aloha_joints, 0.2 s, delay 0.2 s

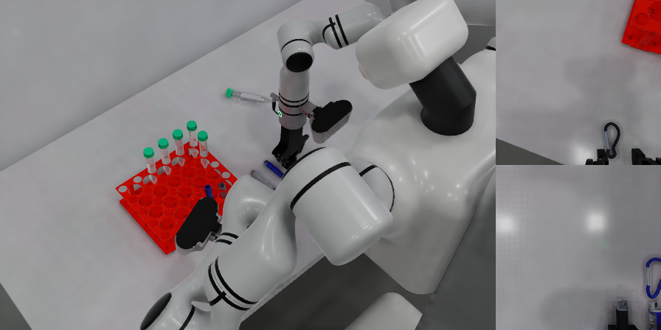R joints 65 108 -145 -50 69 68 -128, 330 -93 11, -1 1 -100, 0 100 1, 14. L joints -14 -90 -31 -125 161 -89 -93, 183 224 50, 19 6 -98, 29 -96 0, 32. Camera -217 565 1118, 43 -42 -80, -70 -72 0
[-0.249, -1.569, -0.542, -2.180, 2.808, -1.546, -1.623, 0.50, 1.126, 1.890, -2.535, -0.873, 1.212, 1.182, -2.231, 0.22]

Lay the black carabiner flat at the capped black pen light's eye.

[-0.260, -1.564, -0.560, -2.156, 2.786, -1.527, -1.616, 0.51, 1.124, 1.887, -2.536, -0.879, 1.208, 1.180, -2.227, 0.53]
